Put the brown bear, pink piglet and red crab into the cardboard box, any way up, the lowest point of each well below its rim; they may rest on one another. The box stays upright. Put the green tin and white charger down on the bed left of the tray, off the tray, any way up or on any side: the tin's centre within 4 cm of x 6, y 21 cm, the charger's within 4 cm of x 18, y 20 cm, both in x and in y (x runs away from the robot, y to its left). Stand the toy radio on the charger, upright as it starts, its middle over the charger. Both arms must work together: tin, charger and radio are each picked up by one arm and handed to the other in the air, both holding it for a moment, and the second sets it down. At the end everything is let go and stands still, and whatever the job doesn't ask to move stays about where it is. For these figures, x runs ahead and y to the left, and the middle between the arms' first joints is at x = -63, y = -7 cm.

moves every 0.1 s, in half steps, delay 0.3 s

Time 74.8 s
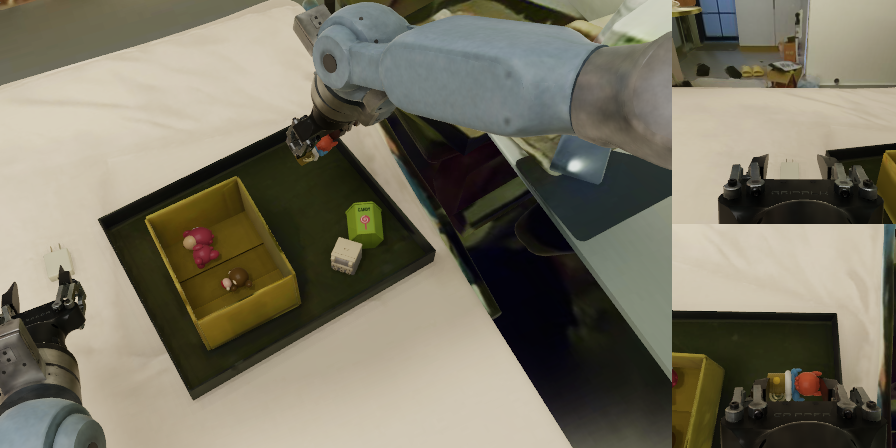C557 R488694408481592533583498555053e564588327 L403689356463543583591499541055e429657203

hold
hold
hold
hold
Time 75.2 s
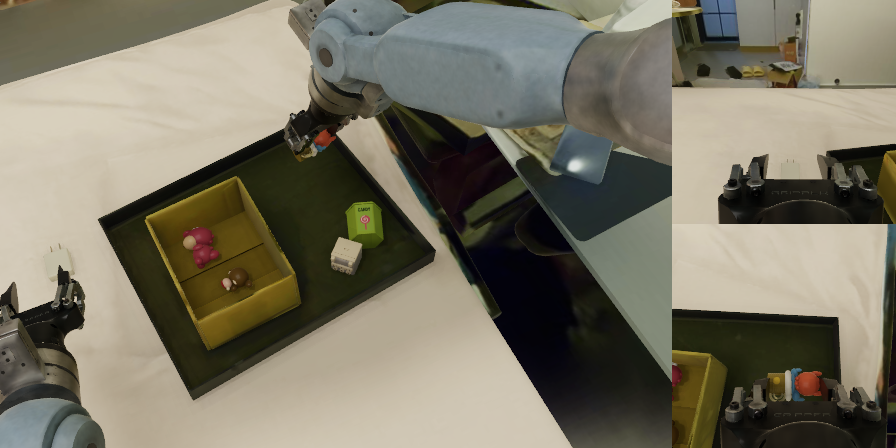C557 R487692408481593533582496557053e561583326 L403689356463543583591499541055e428656203

R480502475499502502490
R460502455501504503490
R446500440499502504490
R464500460
R470500466e509516504
R463500459502504501490e510522507
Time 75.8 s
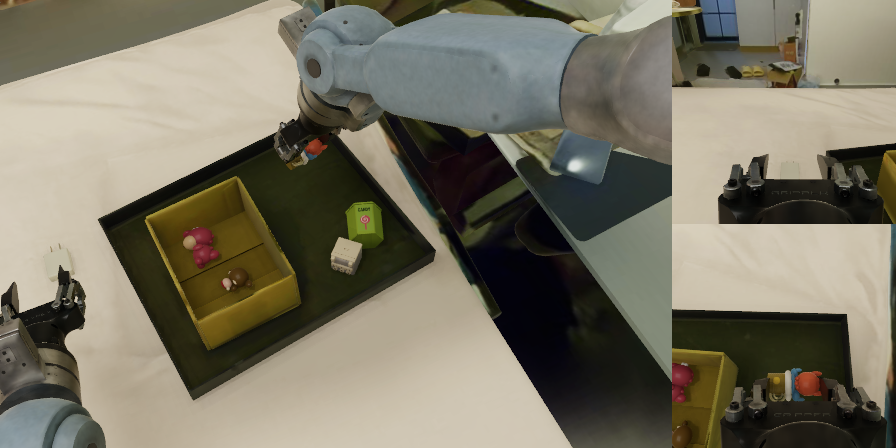C557 R482692403481592533583498555053e560583326 L403689356463543583591499541055e428655203

R444504437498504506490
R467504459
R469502463499500502490
R461498460501504503490e501526503
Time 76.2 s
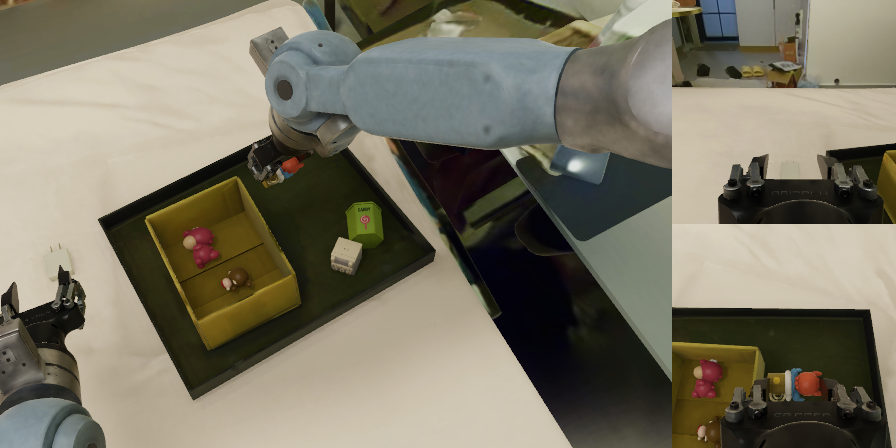C557 R475692395480592534584498554053e560584326 L403689356463543583591499541055e428655203

R443500441499502504490e496536502
R464504457497502505490
R471508464499502502490
R461510458501506503490
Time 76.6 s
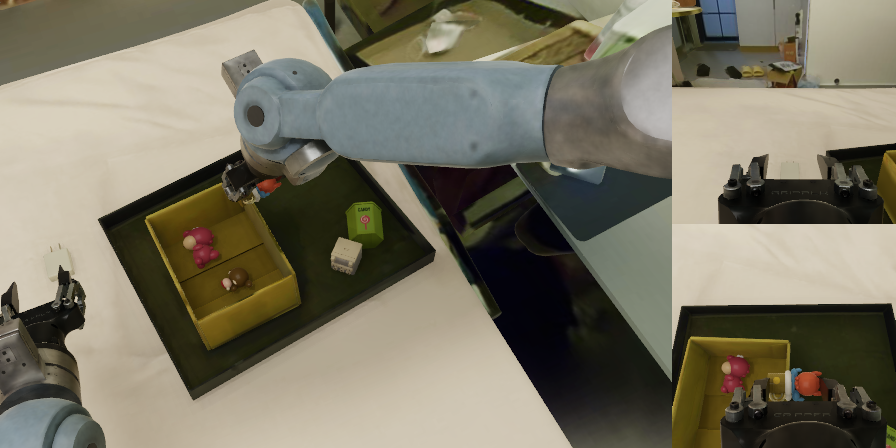C557 R467691387479591535585500553053e559586326 L403689356463543583591499541055e428655203

R446516440499504504490e483544496
R462538456e491564496
R476558470
R488560482
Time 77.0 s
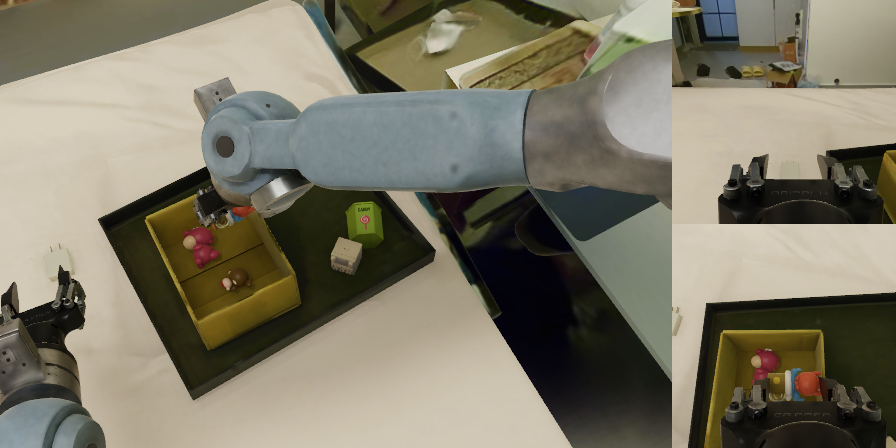C557 R459693378478591536587502550053e556590325 L403689356463543583591499541055e428655203

R493532493
R500526500
R501528506e501528498
R503534499e499530497
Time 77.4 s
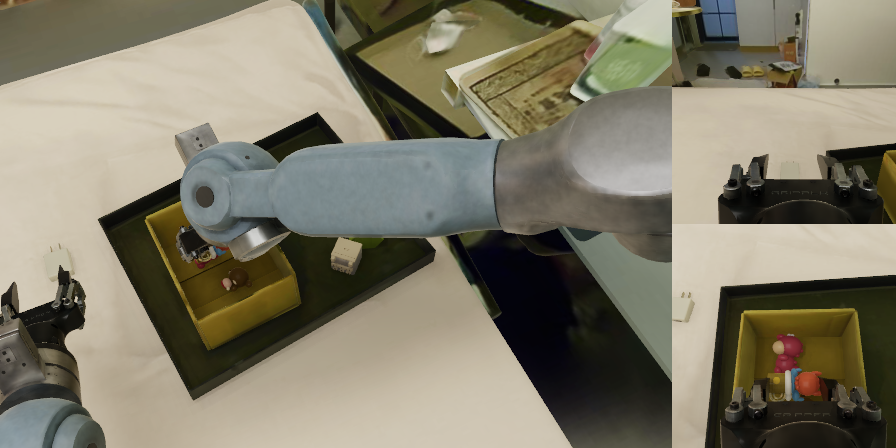C557 R454702372477591535587503550053e553600324 L403689356463543583591499541055e428655203

R502528497
R499518502
R501516503
R501516503
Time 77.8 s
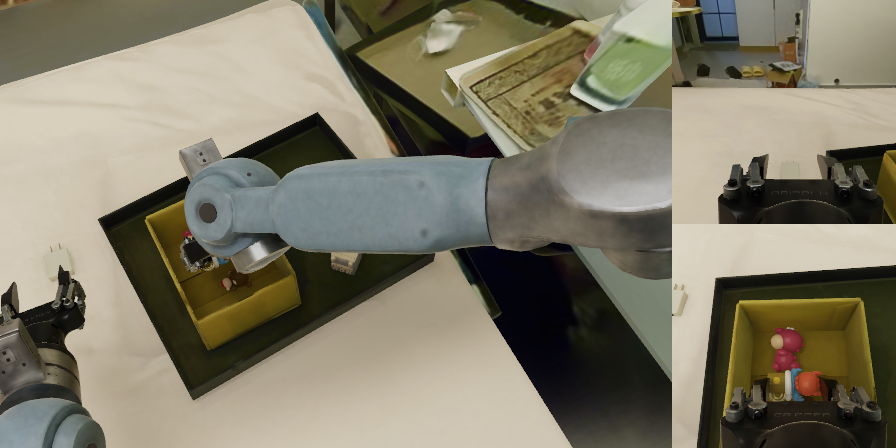C557 R454708372477591535587503550053e552605323 L403689356463543583591499541055e428655203

R502516501
R502516501
R502514501
R501506503500500500514
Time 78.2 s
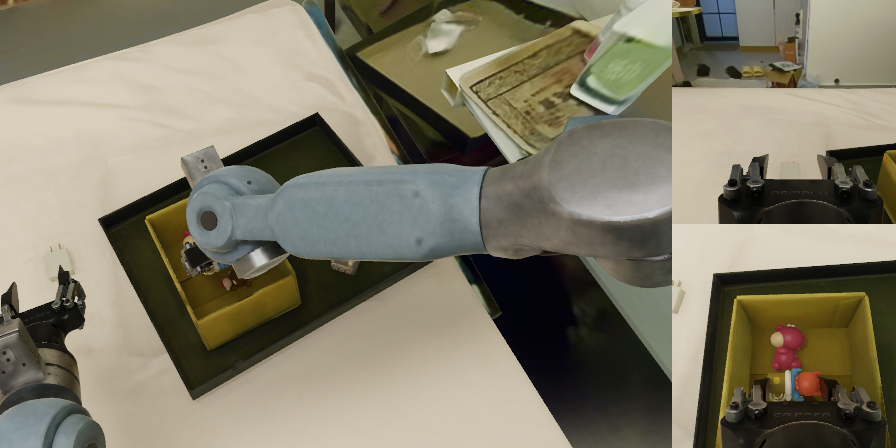C557 R454711372477591535587503550053e552606322 L403689356463543583591499541055e428655203

R501502503500500500510
R501500503502500501508
hold
hold
